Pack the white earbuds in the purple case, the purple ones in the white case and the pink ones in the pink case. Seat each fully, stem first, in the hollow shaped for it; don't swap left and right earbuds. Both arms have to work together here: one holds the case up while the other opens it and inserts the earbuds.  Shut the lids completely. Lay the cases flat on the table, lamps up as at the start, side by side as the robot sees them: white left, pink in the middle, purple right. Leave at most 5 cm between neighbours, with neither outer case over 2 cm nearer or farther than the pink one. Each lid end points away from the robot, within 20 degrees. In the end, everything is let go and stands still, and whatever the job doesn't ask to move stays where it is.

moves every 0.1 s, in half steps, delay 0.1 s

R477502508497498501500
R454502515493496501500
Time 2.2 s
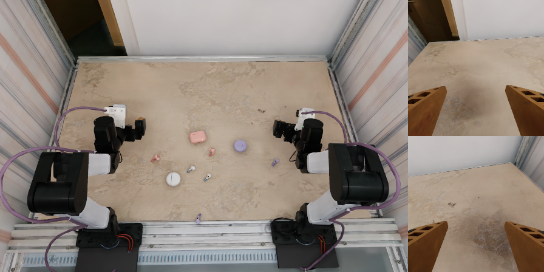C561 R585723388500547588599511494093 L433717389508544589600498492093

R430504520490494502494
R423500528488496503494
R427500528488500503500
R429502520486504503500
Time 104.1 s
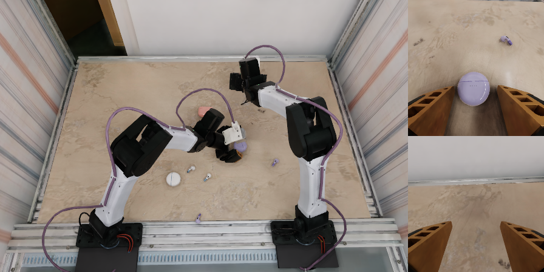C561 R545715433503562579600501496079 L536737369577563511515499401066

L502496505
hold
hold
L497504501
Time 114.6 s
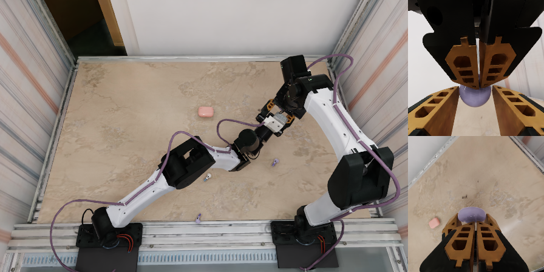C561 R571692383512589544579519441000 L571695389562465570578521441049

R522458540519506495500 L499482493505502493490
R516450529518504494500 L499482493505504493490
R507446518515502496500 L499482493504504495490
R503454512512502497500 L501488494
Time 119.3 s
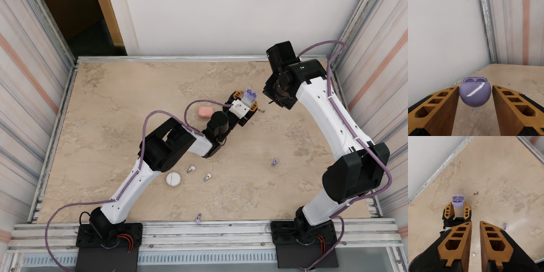C561 R559682384508589545578523441013 L542710410560491579579522443049

R418566474480504522500 L426446540501506492490
R430562475481504518500 L437446536504504491490
R435562470480506517506 L430442536504504491490
R431560468480506517506 L428440530505506489490
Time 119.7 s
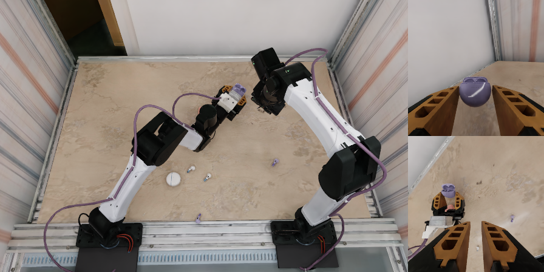C561 R550687381503592540577523440017 L533711416561493579578522442049

R420566464478506517500 L419438531505506489490
R434560467480506516500 L433436526507504490490
R435560464478508515506 L433436524507504490490
R436560457478508515506 L436436518507506490490
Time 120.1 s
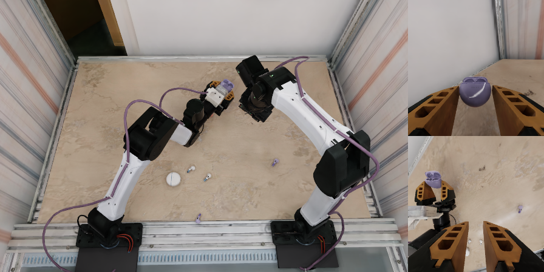C561 R540693377499594533576522438024 L521711422560493579579522442049

R424566450477508514500 L429440518507506490490
R439558459479506513500 L442438514507504490490
R443558456479508513500 L450438511507504490490
R442560451478510510500 L464440504506504492490
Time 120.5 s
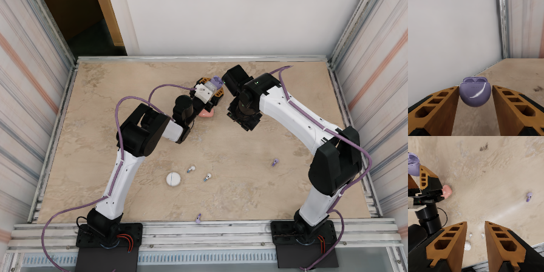C561 R531699371497596526575520437027 L513711425561493579579521442049

R434566441475510509500 L464440502506506492490
R443558450477508508500 L469442502506504492490
R449558446477510508500 L472442503506502492490
R452558440477512508500 L480444500506502492490
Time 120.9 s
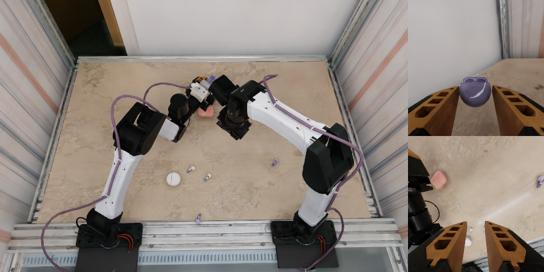C561 R523705365496598519574516435027 L510710425562493578578521441049

R446564429473512506500 L486444498506502492490
R454558439476508505500 L486444498506502492490
R458558436475510502500 L486444498506500492490
R460558431475512502500 L485444500506500492490
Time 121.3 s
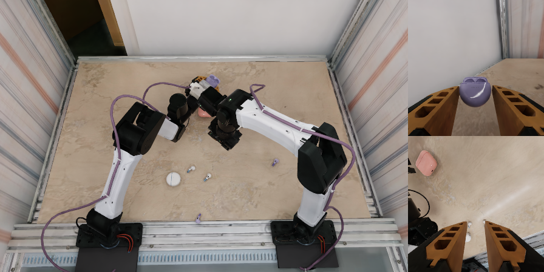C561 R516710358495599513573513433027 L510710425562493578577521440049

R458562421474512500500 L485444500506500492490
R467556429474510500500 L485444500506500492490
R476556440477512499500 L485444500506500492490
R483556447478514499500 L485444500506500492490
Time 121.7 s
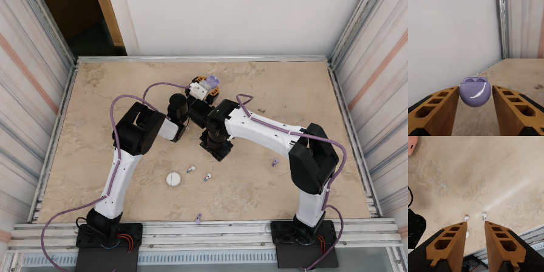C561 R511714350495600507573509432027 L510710425562493578577520440049

R486556446479512498500 L487448501507500494490
R485554448481510498500 L490466502504500495490
R487548453483508499500 L496490500
R492540462484508497500 L498510499
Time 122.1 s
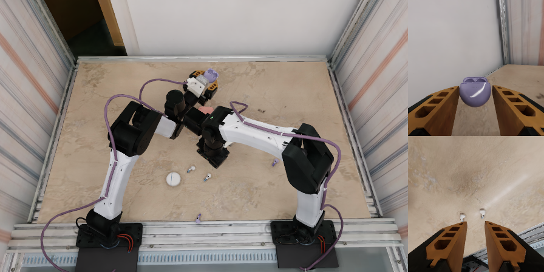C561 R508719346496600504571505429027 L508702425562487578578520441049

R498538469486508498500 L500512500
R501540472486508498500 L500512500
R500542474487506499500 L500512500
R503544473487506499500 L500512500
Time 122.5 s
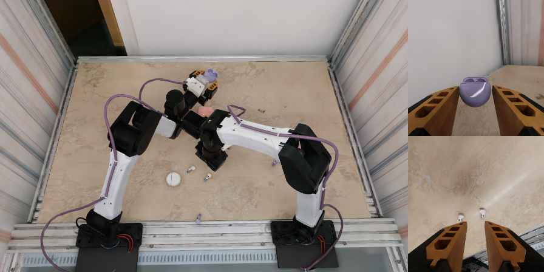C561 R508722345496600503570505428027 L508702425562487577578520441049

R502546475487504499500 L500512500
R502540475487504499500 L500512500
R500534474487504499500 L500512500
R502528475487504499500 L500512500
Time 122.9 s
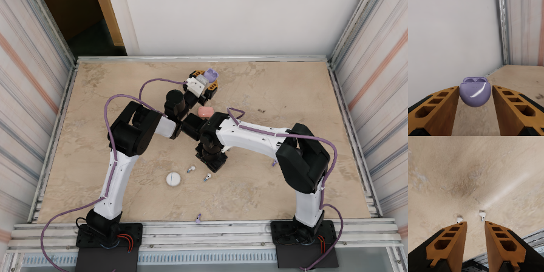C561 R508724345496600503570505428027 L508702425562488577578520441049

R503526473486504498500 L500510500
R505526472486504498500 L500510500
R505526472486504498500 L500508500
R505526472486504498500 L500508500
R505526472486504498500 L499508502
R505526472486504498500 L499508502
R505526472486504498500 L499506502
R505526474486504496500 L499506502
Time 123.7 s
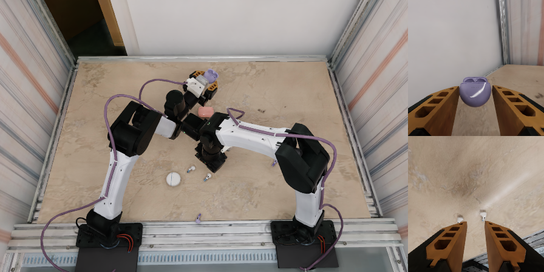C561 R508725345496600502570504428027 L508702425562488577578519440049

R505522478488504497500 L499506502
R503514484492504499500 L499506502
R501506487 L499506502
R502506490 L499506502
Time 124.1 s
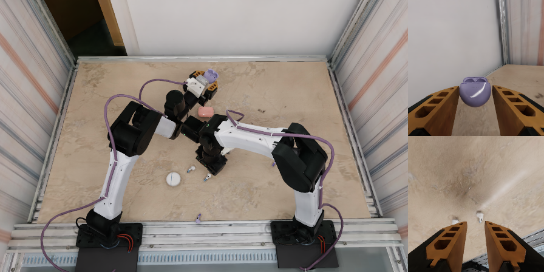C561 R508727343497600499569501427027 L508702425562488577578519440049

R502504490 L499508502
R501504492 L499506502
R501504492 L499506502
R501504492 L499506502
R501504492 L500506500
R501504492 L500506500
R501504492 L500506500
R501504492 L500506500
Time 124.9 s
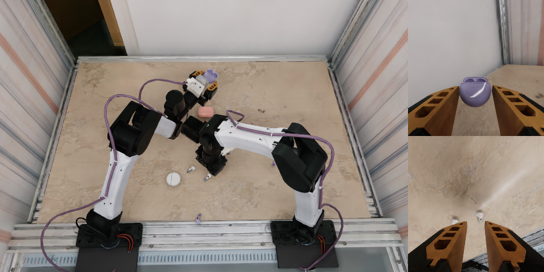C561 R508727343497600498568501427027 L508702425562488577578519441049

R502504494 L500506500
L500506500
L500506500
L502504501
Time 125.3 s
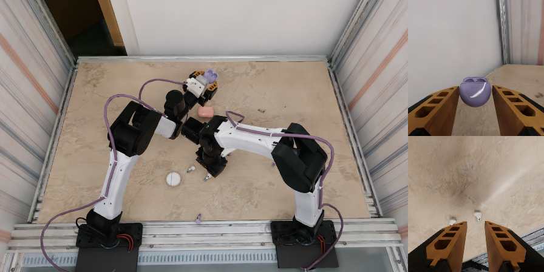C561 R508728342497600497568500427027 L508703425562488578578519440049

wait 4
R502510501502506501500
R504520502502512501500
R506528502502518501500
R500526504502520501500
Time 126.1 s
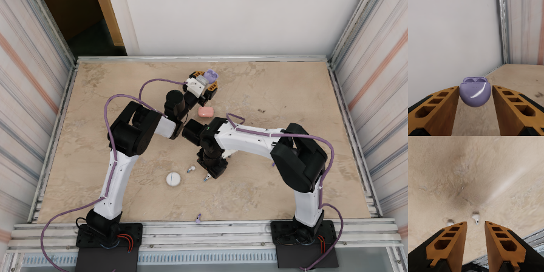C561 R509731341498600497565499424027 L508703425562489578578519440049

R497520507502516501500
R495518507502512501500
R497518503502506501500
R497520501
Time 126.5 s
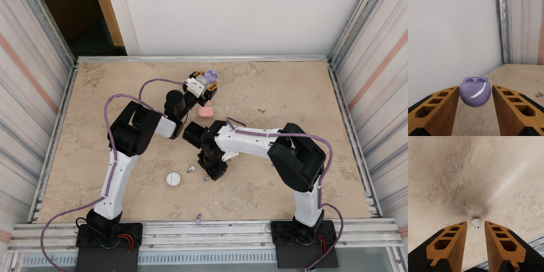C561 R509733341497600497560500420027 L508703425562489578578519440049

R497514501
R496516500
R496516500
R498516499
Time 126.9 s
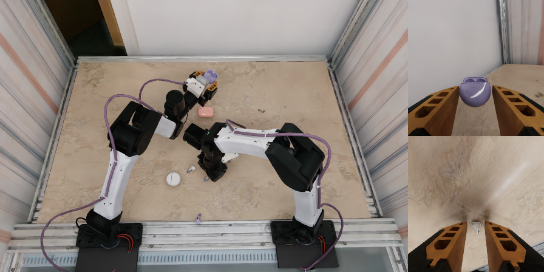C561 R509736341497600497560500420027 L508703425562489578578519440049

R498510499
R497504501
R497502501
hold
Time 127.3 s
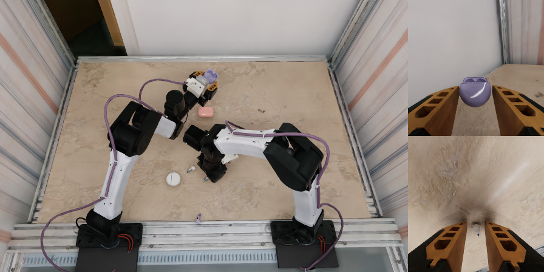C561 R508737341497600498560500420027 L508703425562489578578519440049

hold
R500504500
R500506500
R500506500
R500506500
R500504500500500500485
R500504500500500500485
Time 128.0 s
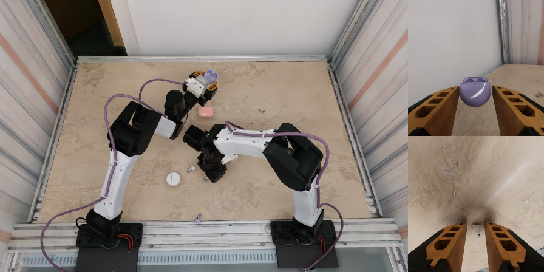C561 R508737341496600498560500420021 L508703425562489578578519440049

R501504498500500500491
R501504498
R501504498
R502504501
R502504501501500498507
R500504500
R500480500
R500456500
R504432517503496499500
